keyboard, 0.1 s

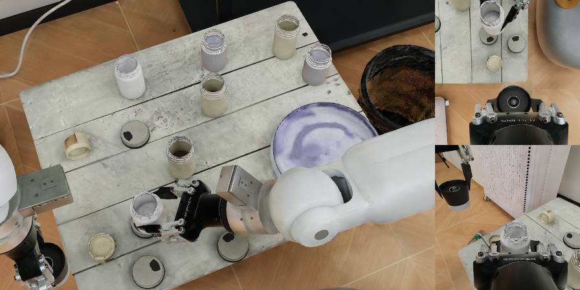R -116 825 301, -79 58 20, 25 0 97, 53. L -248 771 200, 0 100 0, 38 0 -92, 61. Camera 1265, 0 89 46, 100 0 0

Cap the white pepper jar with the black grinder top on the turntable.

R> a8 f4 s8 q1 x41 L> x41
